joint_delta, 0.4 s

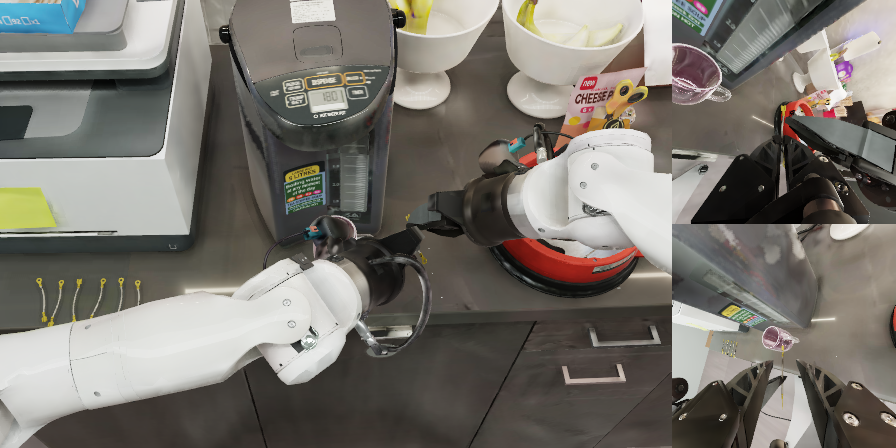R joints 35 -32 -40 -102 154 34 -16, 497 -123 163, 38 57 -73, 15 -82 -56, 27. L joints 13 -56 -4 -115 -147 -24 41, 467 -108 156, 63 -60 -50, 9 -58 81, 2. Camera 17 12 869, 57 -3 -82, -6 -100 0

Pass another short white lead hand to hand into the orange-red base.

R485485501508506485505501 L504491497503500489497498
